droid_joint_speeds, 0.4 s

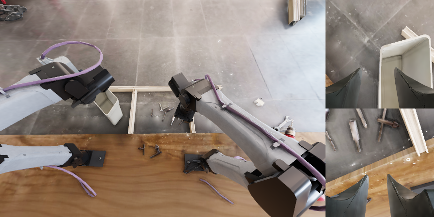R joints 32 81 61 -64 9 55, 196 -183 99, 16 -8 -98, -40 -91 0, 25. L joints -38 85 75 -80 -60 -83, 273 262 204, 53 69 -50, 75 -65 -11, 45. Camera 30 -103 618, 38 3 -92, 4 -100 -2

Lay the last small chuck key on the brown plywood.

[-0.09, 0.05, -0.14, 0.15, 0.01, 0.17, 0.71, 0.00, 0.00, 0.00, 0.00, 0.00, 0.00, 0.47]
